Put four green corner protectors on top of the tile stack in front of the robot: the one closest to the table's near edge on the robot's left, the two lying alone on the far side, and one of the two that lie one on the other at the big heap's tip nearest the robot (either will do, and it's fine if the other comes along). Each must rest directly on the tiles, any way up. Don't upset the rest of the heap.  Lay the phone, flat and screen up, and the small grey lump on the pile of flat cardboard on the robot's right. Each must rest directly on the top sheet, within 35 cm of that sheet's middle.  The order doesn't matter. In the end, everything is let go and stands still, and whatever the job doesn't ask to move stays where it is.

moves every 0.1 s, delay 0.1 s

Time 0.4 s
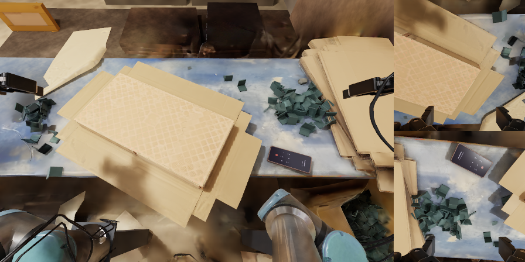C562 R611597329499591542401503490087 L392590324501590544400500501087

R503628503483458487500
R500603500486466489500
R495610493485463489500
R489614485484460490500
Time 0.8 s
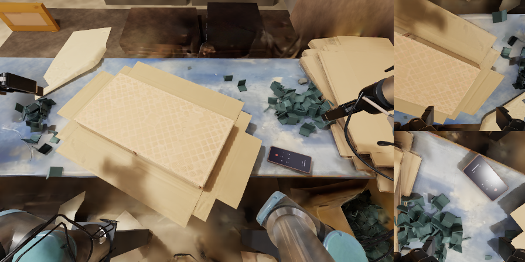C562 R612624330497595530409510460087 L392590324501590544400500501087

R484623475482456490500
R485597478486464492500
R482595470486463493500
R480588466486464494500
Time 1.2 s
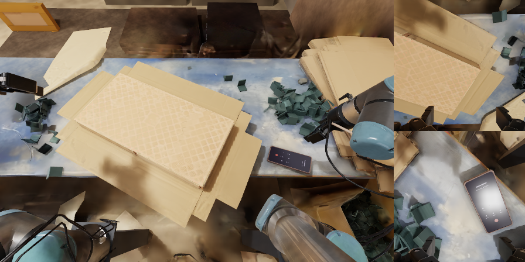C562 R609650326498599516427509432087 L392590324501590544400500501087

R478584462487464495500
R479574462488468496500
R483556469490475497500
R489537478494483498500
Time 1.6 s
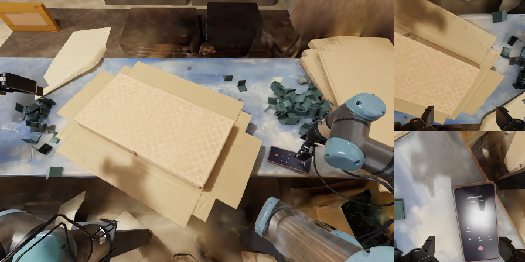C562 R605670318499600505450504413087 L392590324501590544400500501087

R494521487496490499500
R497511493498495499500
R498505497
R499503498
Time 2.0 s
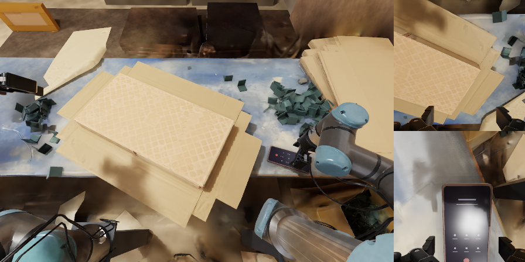C562 R603677314500600500460500408087 L392590324501590544400500501087

hold
hold
hold
hold
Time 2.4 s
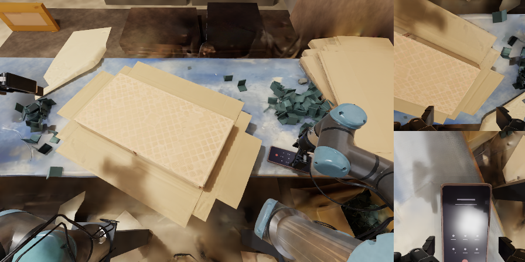C562 R602678314500600500460500408087 L392590324501590544400500501087

hold
R500505500
R501511500
R501513500
R501517500
R501519500
R500522500
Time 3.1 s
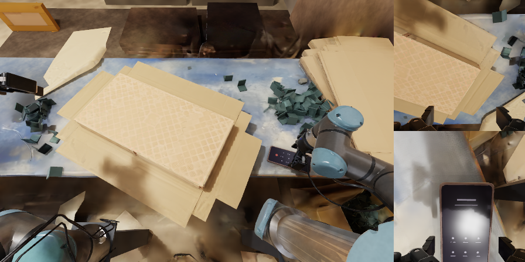C562 R603681314501600500460500408087 L392590324501590544400500501087

R500523500
R500524500
R500523500
R500517500
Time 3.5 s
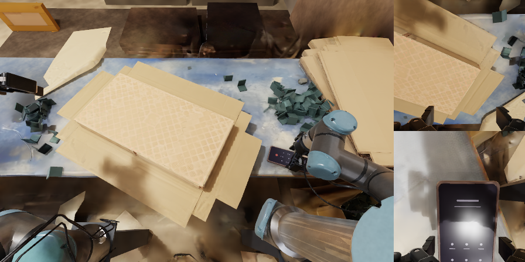C562 R603686314501600500460500408087 L392590324501590544400500501087

R500511500
R500504500500500500467
R500500500500500500467
R500498500500500500467
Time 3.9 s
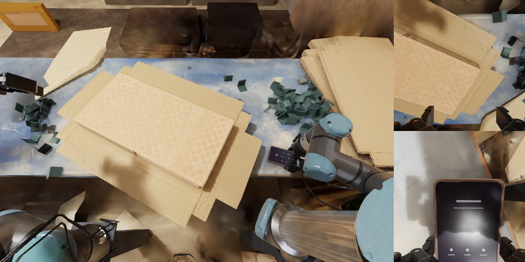C562 R603689314501600500460500408087 L392590324501590544400500501087

R500496500
R500495500500500500474
R500494500500500500474
R501474501500500500474
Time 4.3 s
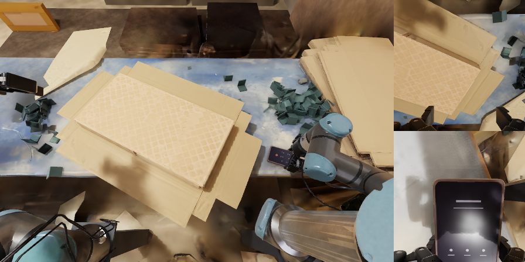C562 R602689313500600500460500408081 L392590324501590544400500501087

R501455501
R501457501
R501465501
R500478500
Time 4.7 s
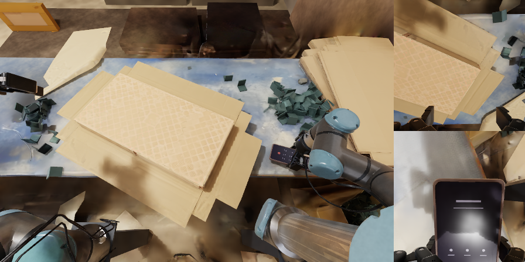C562 R602683313500600500460500408081 L392590324501590544400500501087

R500487500
R500493500
R501495500
R501497501
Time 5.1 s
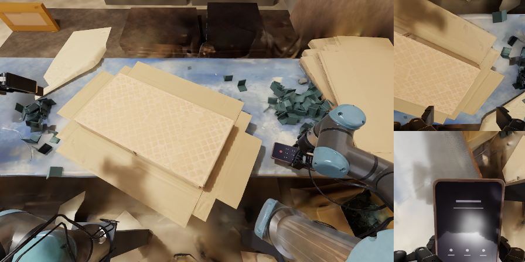C562 R602678313500600500460500408081 L392590324501590544400500501087

hold
hold
hold
hold
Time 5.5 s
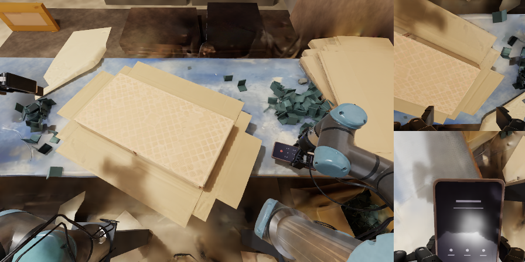C562 R603678314500600500460500408081 L392590324501590544400500501087

hold
R503500503
R513495512
R529488526
R550481541
R573475555
R596470567
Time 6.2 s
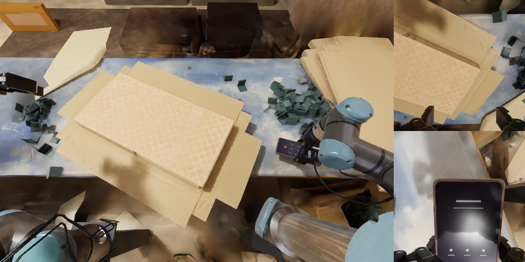C562 R609675319501600500460500408081 L392590324501590544400500501087

R619469573
R597476557
R613478557
R627481554
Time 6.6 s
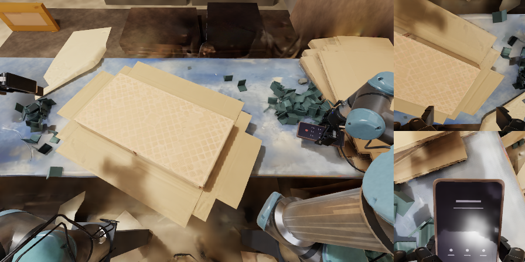C562 R630669334501600500460500408081 L392590324501590544400500501087

R604486541
R622488539
R636492533
R610495524
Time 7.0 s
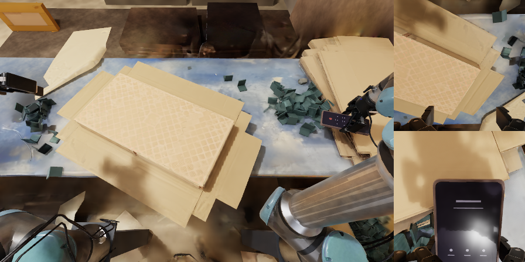C562 R661664347501600500460500408081 L392590324501590544400500501087

R624499519
R630503512
R604503507
R610506501
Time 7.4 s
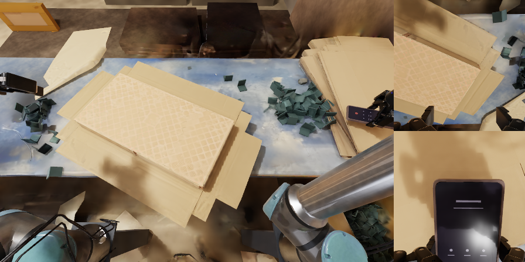C562 R691663352501600500460500408081 L392590324501590544400500501087

R607509495
R605510491
R594511488
R572509489
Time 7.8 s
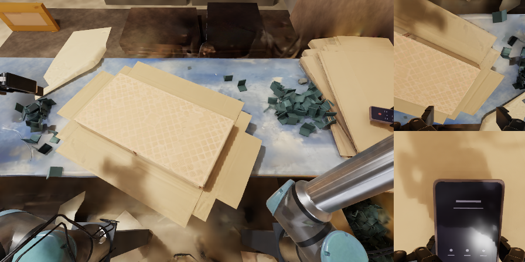C562 R717665352501600500460500408081 L392590324501590544400500501087

R547507492
R527504495
R513503497
R506502499
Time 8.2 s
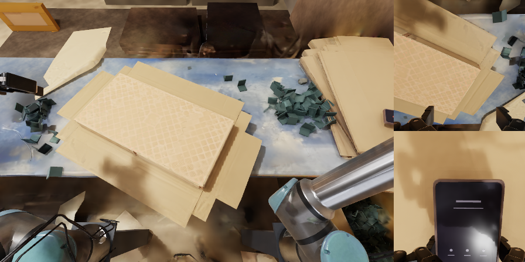C562 R730667350501600500460500408081 L392590324501590544400500501087

R502501499
hold
hold
hold
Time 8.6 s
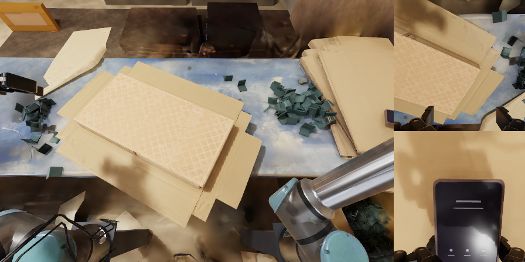C562 R732667350500600500460500408081 L392590324501590544400500501087

hold
R499506500
R500512501
R500518500
R500517500
R499514500
R499511500
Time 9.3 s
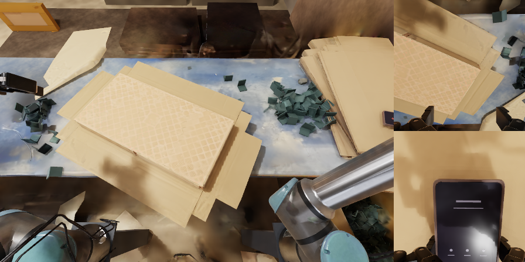C562 R732670350500600500460500408081 L392590324501590544400500501087

R499508500500500500514
R500505500500500500507
R500503500500500500507
R499502500500500500507
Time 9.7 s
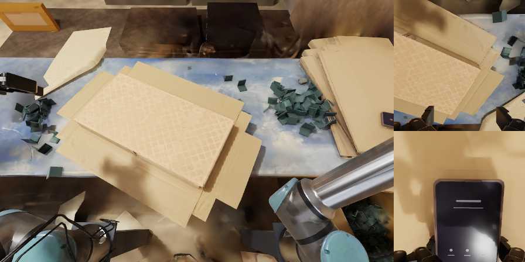C562 R732672350500600500460500408082 L392590324501590544400500501087

R499478500500500500505
R499454500
R487436511500500500464
R476424523500500500464
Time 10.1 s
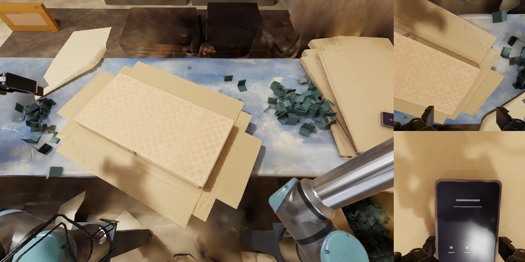C562 R731669350500600500460500408087 L392590324501590544400500501087

R476440522500500500464
R480457518
R488474511501500500479
R493486506501500499494
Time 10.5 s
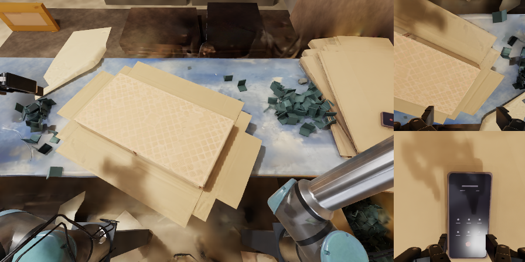C562 R727654354500600500460499408054 L392590324501590544400500501087

R497492503
R498495502
R499497501
hold
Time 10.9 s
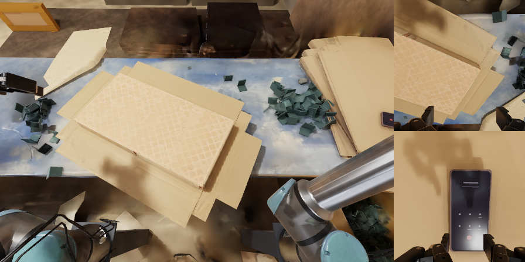C562 R725652355500600500460500408051 L392590324501590544400500501087

hold
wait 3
R497502507499499500500
R486506526497497498500
R467511556495493495500
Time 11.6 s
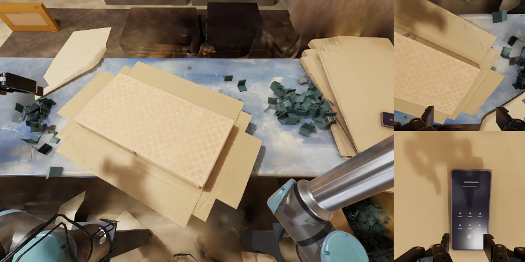C562 R725651356501600500461501408051 L392590324501590544400500501087

R443517588493490492500
R416522618492486488500
R428518600494488489500
R406521613494486487500
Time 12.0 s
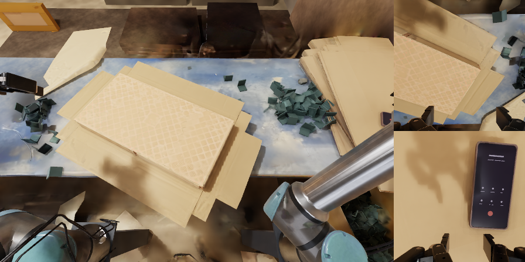C562 R714655374507600496468498405051 L392590324501590544400500501087

R428516583496490490500
R403519597496488487500
R424514573497491490500
R398517586498489487500
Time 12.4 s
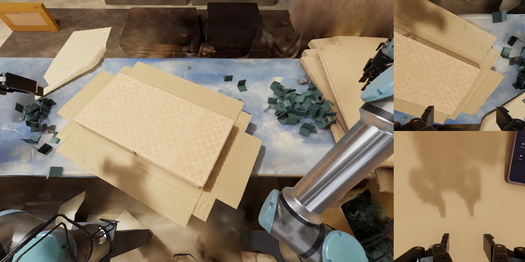C562 R696658395516598493476497403051 L392590324501590544400500501087

R420513565499491490500
R398516574500489488500
R386517575501489487500
R407514559501491490500
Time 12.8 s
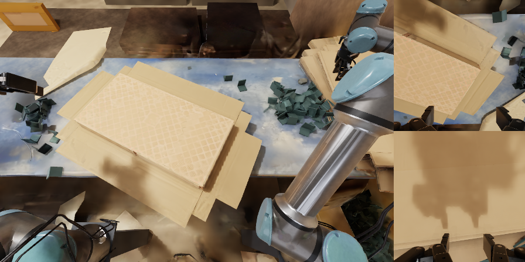C562 R672662415527596493485497401051 L392590324501590544400500501087

R407513554502491490500
R427510540502493492500
R448507527501495495500
R467505517501497497500
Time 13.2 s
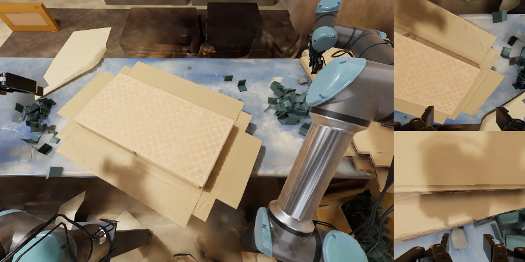C562 R649665429535593497492500400051 L392590324501590544400500501087

R482503509
R491502505
R496502502
R498502501
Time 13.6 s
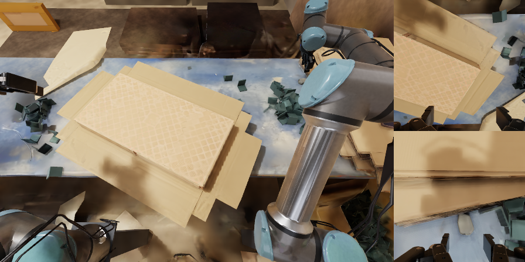C562 R643666432537593498494501400051 L392590324501590544400500501087

hold
hold
hold
hold
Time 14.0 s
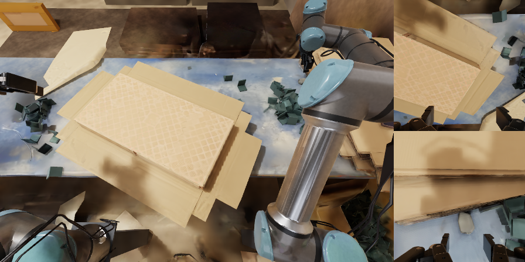C562 R643666432537593499494501400051 L392590324501590544400500501087

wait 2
R503505499500497500500
R506510498500495500500
R508516497499492500500
R510519497500491500500
R510519497500490500500
R509517497500491500500
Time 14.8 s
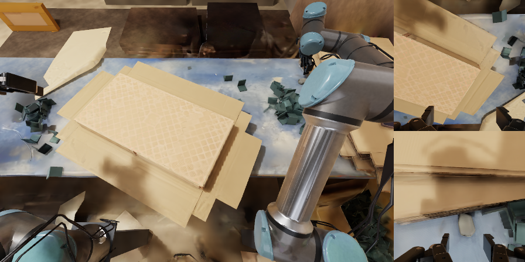C562 R644670432537593500500500400051 L392590324501590544400500501087

R509517497500490500500
R509517497500490500500
R509519497500490500500
R510519497500489500500
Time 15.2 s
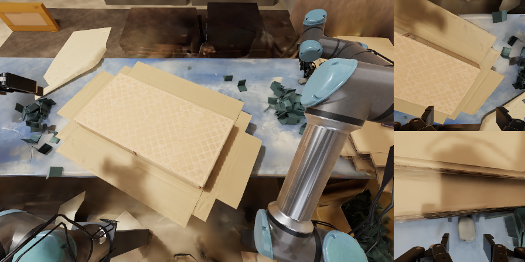C562 R647675431537593503508500400051 L392590324501590544400500501087

R510520497500489500500
R509518497500490500500
R509519498500493500500
R508520499500496500500
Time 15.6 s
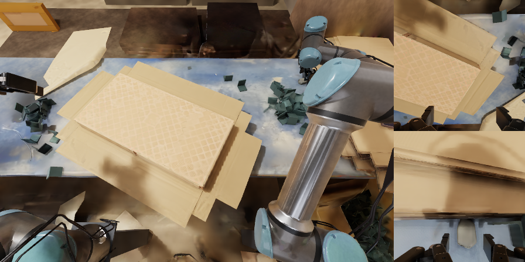C562 R649679430537593506517500401051 L392590324501590544400500501087

R509522500
R509523500
R509524501
R507519500
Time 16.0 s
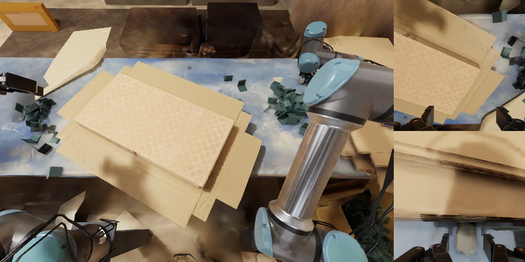C562 R651684430537593507519500402051 L392590324501590544400500501087

R504513500500500500460
R502508500500500500460
R501504499500500500460
R501503499
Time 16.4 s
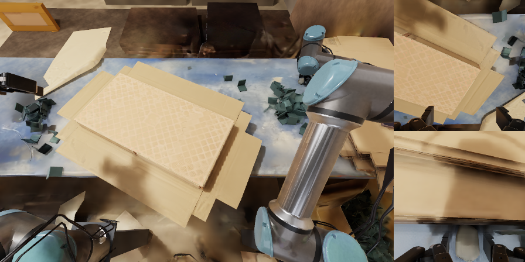C562 R652687431537593508519500402043 L392590324501590544400500501087

R501502499500500500472
R500502499500500500474
R500502499500500500474
R500502499499500500474
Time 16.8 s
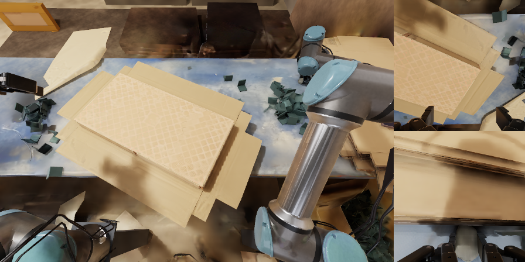C562 R653687431537592508519501402033 L392590324501590544400500501087

R500502499
R500502498
R500502498
R500502499
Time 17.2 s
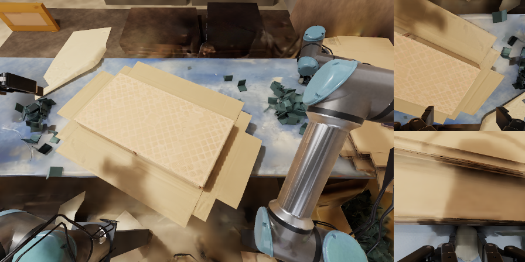C562 R653687431537592508519501402033 L392590324501590544400500501087

R491493497
R483484495
R483460496
R485436497
R506423493
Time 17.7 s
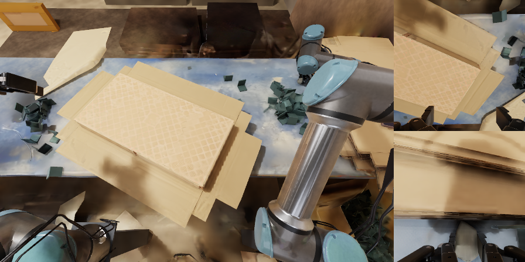C562 R651686430537593507519500402033 L392590324501590544400500501087

R526417488
R527435488
R538437484
R544437482
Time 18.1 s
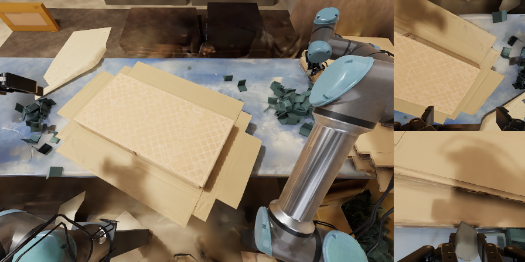C562 R654668428537593507519499402033 L392590324501590544400500501087

R536450485
R527462489
R516476494
R508486497
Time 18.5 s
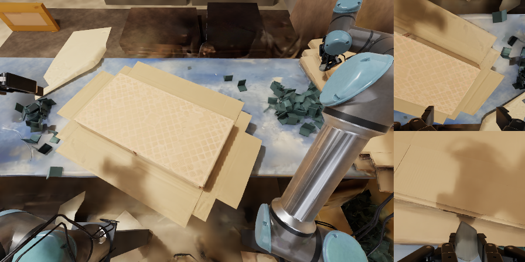C562 R662656424537593507519499402033 L392590324501590544400500501087

R504491499
R501493500
R500495500
R500496500
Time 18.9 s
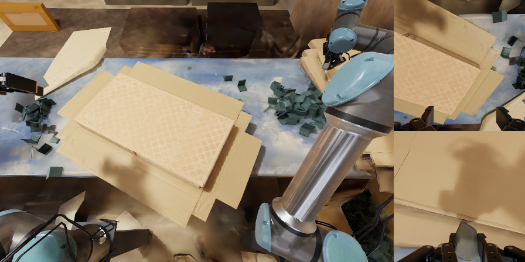C562 R664654423537593507519500402033 L392590324501590544400500501087

hold
hold
hold
hold
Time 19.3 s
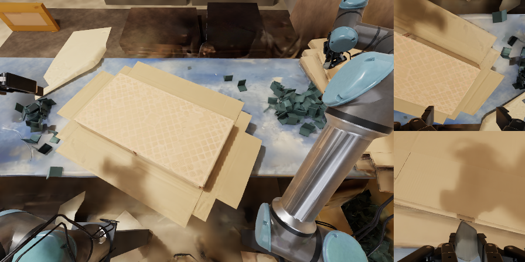C562 R664653423537593507519500402033 L392590324501590544400500501087

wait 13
R517503496
R560510484500500501490
R614520464
R606518466
R637523447
R604518457
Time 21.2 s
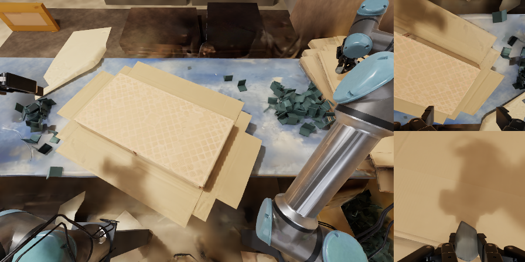C562 R680656419537593507519500402033 L392590324501590544400500501087

R616519446
R601517449
R577513460
R551508472
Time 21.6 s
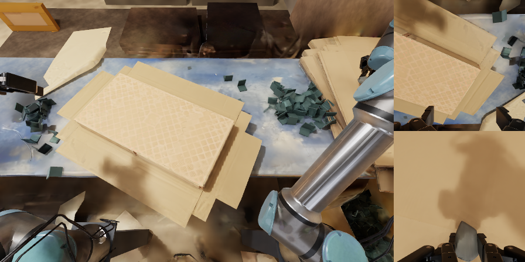C562 R710661406536593507519500402033 L392590324501590544400500501087

R528504484
R514502492
R507501496
R503500498
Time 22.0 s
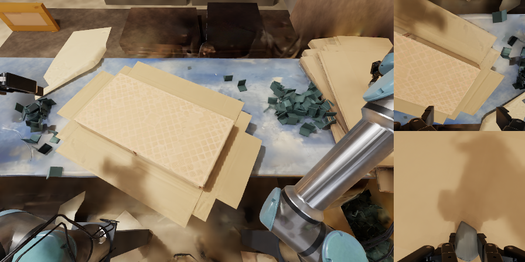C562 R719663401536593507519500402033 L392590324501590544400500501087

hold
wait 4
R499505501
R499511501
R500517500
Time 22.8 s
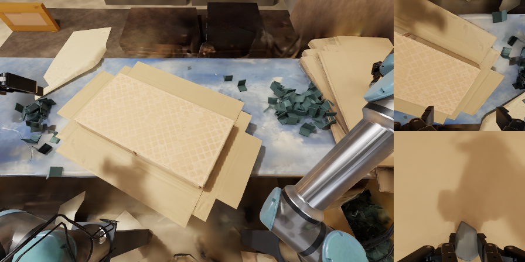C562 R720663401536593507519500402033 L392590324501590544400500501087

R499517500
R500515500
R500512500
R500509500500500500520
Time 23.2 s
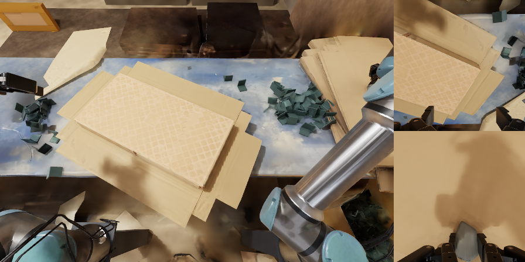C562 R720667401536593507519500402033 L392590324501590544400500501087

R500506500500500500520
R500504500500500500520
R500503500500500500520
R500478500500500500513
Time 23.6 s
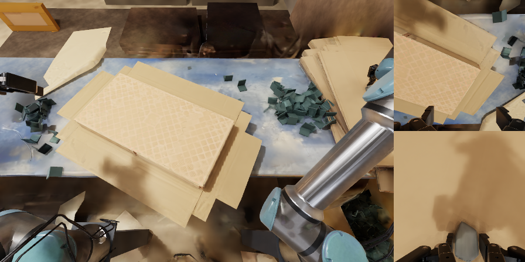C562 R720668401536593507519500402046 L392590324501590544400500501087

R500454500
R485436493500500500465
R471422486501500499465
R471438486501500499465
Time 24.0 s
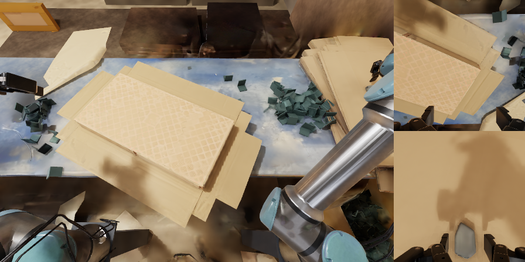C562 R719661400536593507519500402053 L392590324501590544400500501087

R476457488
R485475492500500500480
R492486496500500500495
R496492498
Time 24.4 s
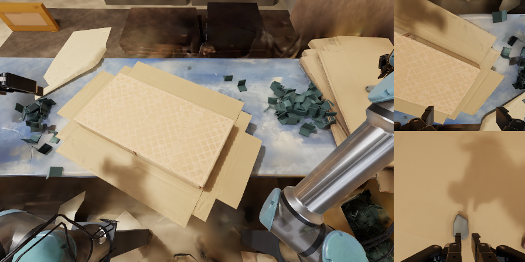C562 R713649397537593508519500402018 L392590324501590544400500501087

R498495499
hold
hold
R501502501
